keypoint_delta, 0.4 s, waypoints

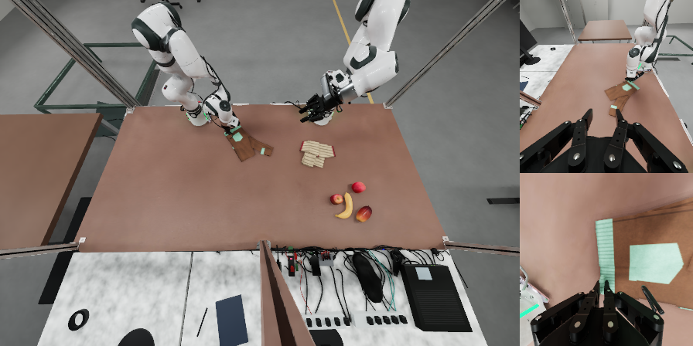R -274 1019 744, -18 97 17, 54 24 -81, 11. L 214 583 522, -70 71 -1, -2 0 100, 51. Camera 1040, 0 94 35, 100 0 0

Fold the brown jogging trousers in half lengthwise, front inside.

R504450491512504489498498506 L500500500500500495500500504
